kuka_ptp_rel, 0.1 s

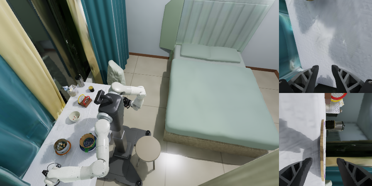R joints 28 66 -92 -74 -48 0 -77, 57 -429 -1, 95 -31 -3, 3 -1 100, 44. L joints -16 19 17 -95 10 -24 -53, 363 553 193, 53 -6 -85, -83 18 -53, 23. Camera -374 658 1519, 10 -62 -78, -99 -16 0

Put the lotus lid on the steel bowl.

R: PTP_REL {A1 0.10, A2 1.04, A3 1.59, A4 -0.09, A5 -1.67, A6 -0.85, A7 1.08}
R: GRIP(43.6)
L: GRIP(23.9)
